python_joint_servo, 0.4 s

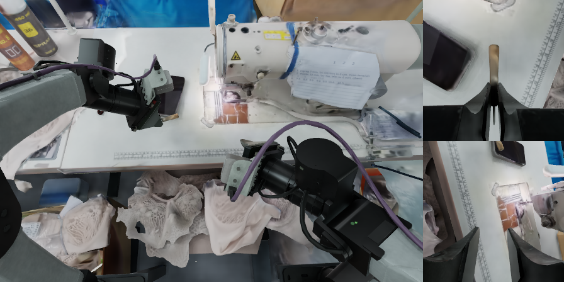R joints 31 56 22 10 -15 -53, 269 -67 125, 62 68 -40, 71 -25 66, 36. L joints -4 109 74 -36 42 57, 390 129 62, 20 -69 -70, -94 -34 6, 8. Camera 79 14 575, 43 -4 -90, -5 -100 2
right.servo_j([0.549, 0.986, 0.382, 0.172, -0.256, -0.925])
right.gripper.move(0.036)
left.servo_j([-0.071, 1.901, 1.298, -0.621, 0.735, 0.992])
left.gripper.move(0.008)

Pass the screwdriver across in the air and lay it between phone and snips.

right.servo_j([0.545, 0.991, 0.382, 0.164, -0.262, -0.930])
left.servo_j([-0.016, 1.868, 1.229, -0.302, 0.573, 0.620])
left.gripper.move(0.000)
